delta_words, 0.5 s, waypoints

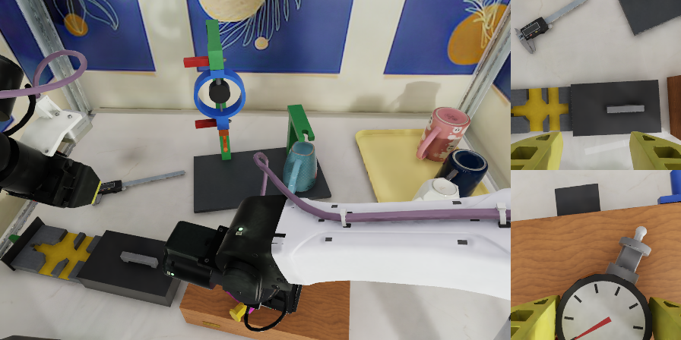R 12 497 238, 11 91 41, 95 3 -31, 56. L -276 363 320, 12 89 45, 96 0 -27, 44. Camera 606, -1 71 70, 100 1 0

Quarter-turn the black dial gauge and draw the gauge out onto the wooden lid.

R right 6 away 10 tipaway 4 tipright 3 close 11 L right 0 tipaway 0 close 1
